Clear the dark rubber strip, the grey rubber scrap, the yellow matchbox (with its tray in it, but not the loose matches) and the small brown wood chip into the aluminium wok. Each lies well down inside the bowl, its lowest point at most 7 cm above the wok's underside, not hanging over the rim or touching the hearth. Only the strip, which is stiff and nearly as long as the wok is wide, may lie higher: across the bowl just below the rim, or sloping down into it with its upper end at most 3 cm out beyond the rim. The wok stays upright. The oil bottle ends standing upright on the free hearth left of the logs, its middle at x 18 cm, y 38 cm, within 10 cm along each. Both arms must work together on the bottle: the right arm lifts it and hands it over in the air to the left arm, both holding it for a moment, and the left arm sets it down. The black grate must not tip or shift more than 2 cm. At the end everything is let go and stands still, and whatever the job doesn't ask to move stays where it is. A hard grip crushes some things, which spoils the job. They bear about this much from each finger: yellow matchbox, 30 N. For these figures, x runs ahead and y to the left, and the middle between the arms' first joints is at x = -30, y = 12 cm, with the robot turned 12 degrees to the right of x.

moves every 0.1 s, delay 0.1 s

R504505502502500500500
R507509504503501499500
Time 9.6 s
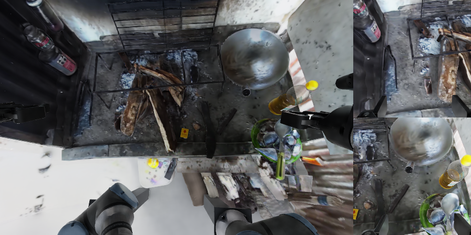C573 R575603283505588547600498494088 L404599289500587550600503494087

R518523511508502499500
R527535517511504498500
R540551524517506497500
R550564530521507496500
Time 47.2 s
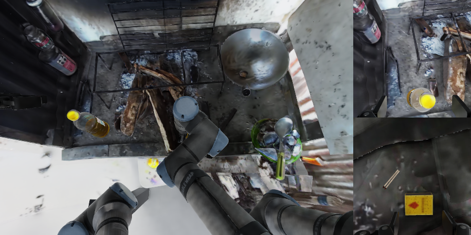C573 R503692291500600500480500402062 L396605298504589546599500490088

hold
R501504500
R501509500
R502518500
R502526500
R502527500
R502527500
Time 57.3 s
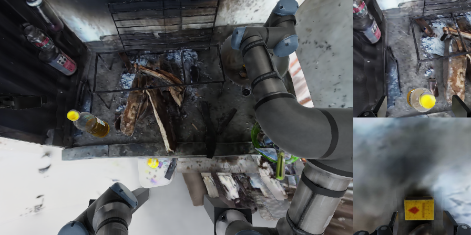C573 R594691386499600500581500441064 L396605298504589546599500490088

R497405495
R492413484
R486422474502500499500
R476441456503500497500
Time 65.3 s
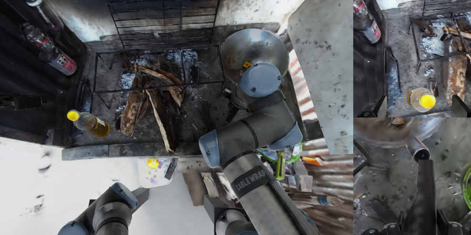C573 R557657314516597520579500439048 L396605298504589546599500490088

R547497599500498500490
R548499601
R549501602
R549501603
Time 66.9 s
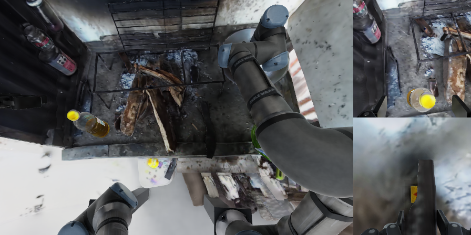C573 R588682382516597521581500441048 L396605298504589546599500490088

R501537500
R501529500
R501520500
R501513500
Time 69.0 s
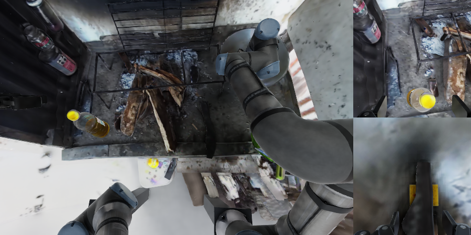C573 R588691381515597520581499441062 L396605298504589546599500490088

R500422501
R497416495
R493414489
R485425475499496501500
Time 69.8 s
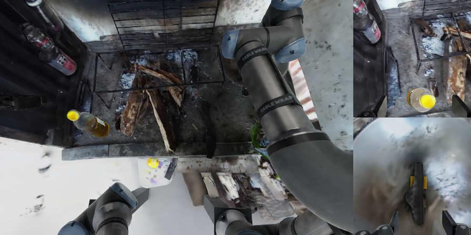C573 R583659373513597519584499446062 L396605298504589546599500490088

R449493413493482502500
R447498410493481502500
R446500408493481502500
R445501407493481502500
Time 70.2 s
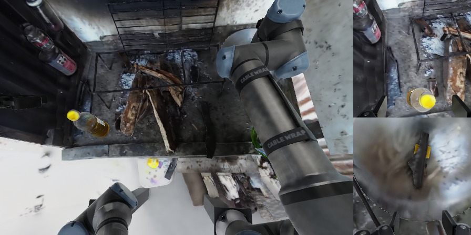C573 R571656353509598516591498459062 L396605298504589546599500490088

R445502407493481502500
R445502406493481502500
R446503406493481502500
R446508407493480502500
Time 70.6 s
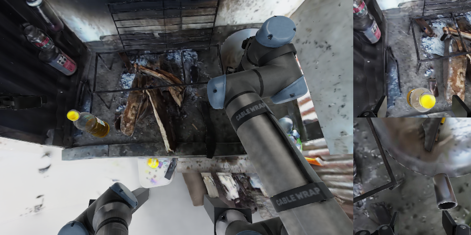C573 R558656331505599511597498474062 L396605298504589546599500490088

R447513408492479502500
R451525415493480502500
R455537421493481502500
R463551434494483502500
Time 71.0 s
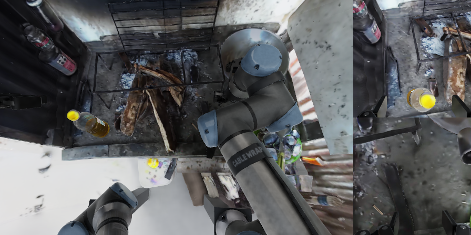C573 R545659309502600505600498491062 L396605298504589546599500490088

R469562445494484502500
R477569460496488502500
R484572472497492501500
R490567483498495501500
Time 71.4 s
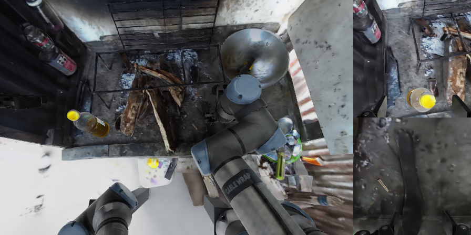C573 R538673295500600501600500504062 L396605298504589546599500490088

R495561490
R497547495
R499536497
R499523498
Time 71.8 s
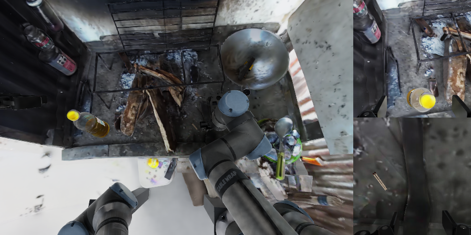C573 R536687292500600500600500507062 L396605298504589546599500490088

R500514499
R500508499
R500504500
R500502500
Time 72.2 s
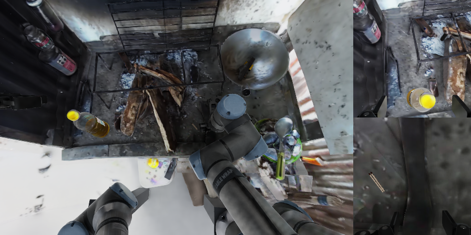C573 R536691292500600500600500507062 L396605298504589546599500490088

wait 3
R500506500
R500510501
R500519501500501500500
R500526501
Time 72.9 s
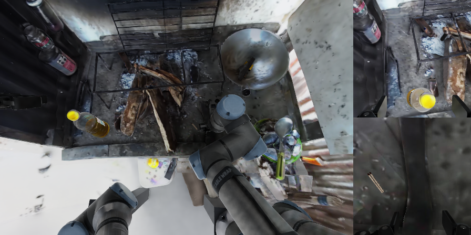C573 R536693292500600499600500507062 L396605298504589546599500490088

R500527501
R500526501
R500522500
R500518500
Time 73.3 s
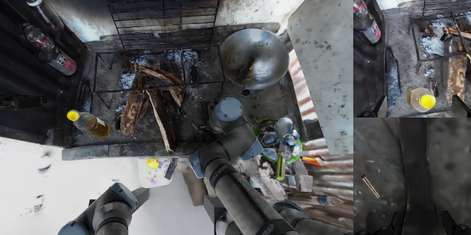C573 R536699292500600499600500507062 L396605298504589546599500490088

R500513500
R500508500
R500504500
hold
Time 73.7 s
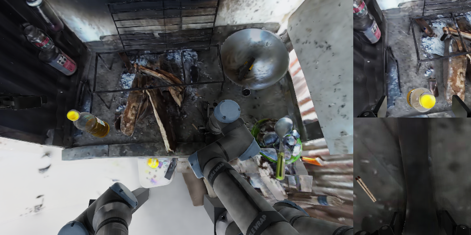C573 R536703292500600499600500507062 L396605298504589546599500490088

hold
hold
hold
R500500500500500499460
R500500500500500499460
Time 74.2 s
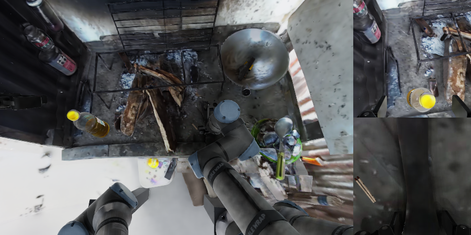C573 R536703292500600499600500507062 L396605298504589546599500490088

R500500500500500499460
hold
R500499500500500500460
R500499500500500500460
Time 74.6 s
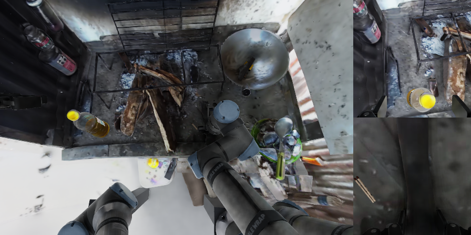C573 R536703292500600499600500507045 L396605298504589546599500490088

R500499500500500500460
R500499500500500500460
R500494500
R500488500
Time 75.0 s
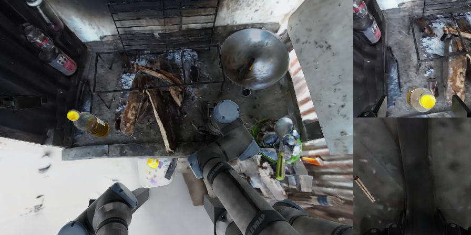C573 R536703292501600499600499507045 L396605298504589546599500490088

R500475500
R500464500
R500444500
R500428500
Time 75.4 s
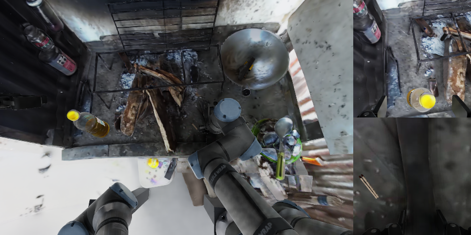C573 R536698292501600499600499507045 L396605298504589546599500490088

R500414500
R500404500
R504407506
R508412511
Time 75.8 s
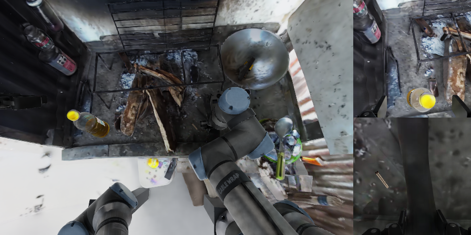C573 R536679292501600499600499507045 L396605298504589546599500490088

R519428525501497501490
R527442537501493501490
R539461554500490501490
R548476567500487500490
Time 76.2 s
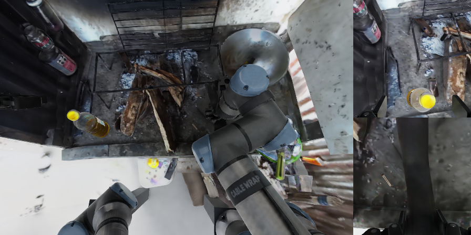C573 R539660297500600500600500509045 L396605298504589546599500490088

R555488577500486500490
R560495584500485500490
R563499587500484500490
R564501589500484500490
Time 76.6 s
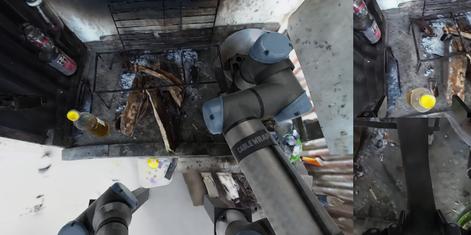C573 R551656315500600500598500520045 L396605298504589546599500490088

R565502589500484500490
R565502589500484500490
R565502589500484500490
R565502590500484500490
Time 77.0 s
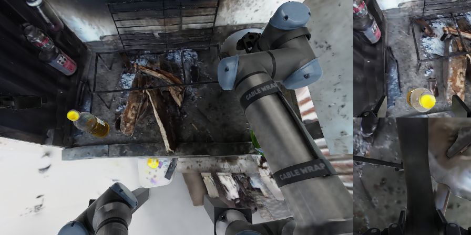C573 R566655336500600500594500533045 L396605298504589546599500490088

R565503589500484500490
R564504589500484500490
R560511583500484500490
R556519577500484500490
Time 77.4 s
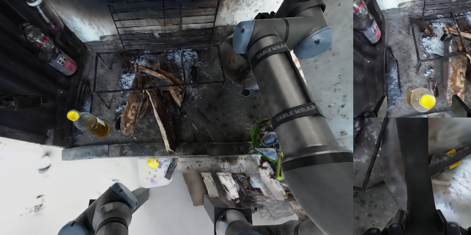C573 R581655358500600500589500545045 L396605298504589546599500490088

R546534563500488500490
R538547550500492500490
R526553534500495500490
R517555522
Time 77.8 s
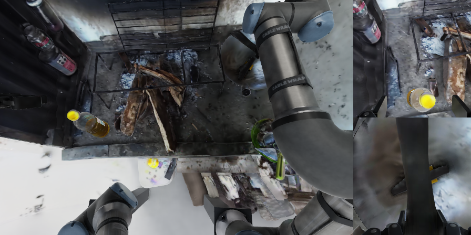C573 R592662374500600500584500554045 L396605298504589546599500490088

R510549513
R506542507
R503534503
R502528501
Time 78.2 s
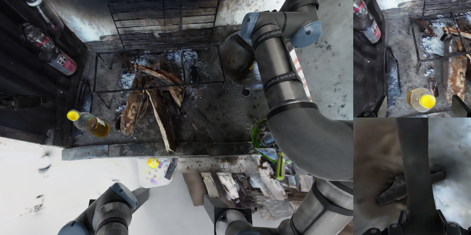C573 R595673378500600500583500556045 L396605298504589546599500490088

R501520500
R501514500
R501509500
R501506500
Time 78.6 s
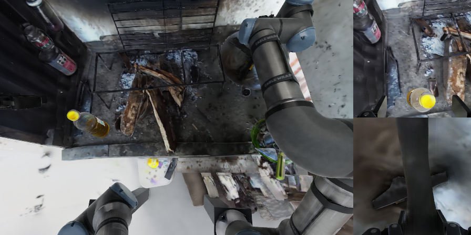C573 R595677379500600500583500556045 L396605298504589546599500490088

R501505500
R501504500
R501503500
R501502500
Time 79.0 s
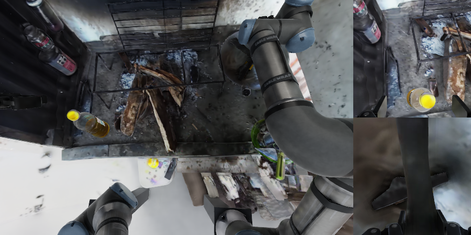C573 R596678379500600500583500556045 L396605298504589546599500490088

hold
hold
hold
hold
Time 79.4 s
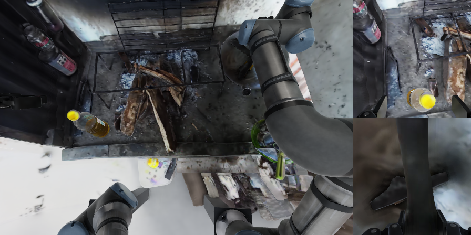C573 R596679379500600500583500556045 L396605298504589546599500490088

hold
R499499500500500500520
R499499500500500500520
R499499500500500500520
R499499500500500500520
